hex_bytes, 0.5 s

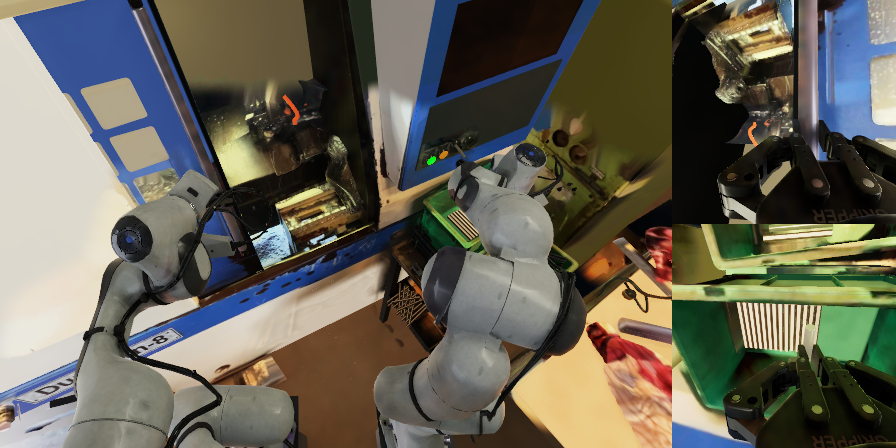R 424 923 658, 4 96 26, -84 18 -51, 11. L -301 681 539, 7 66 75, -99 14 -3, 24. Camera 1164, -2 83 55, 100 3 0

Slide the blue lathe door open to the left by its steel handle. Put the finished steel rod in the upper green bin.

83B87EA277DB8AF797FFF80F8617DD7EF80C80EFF1
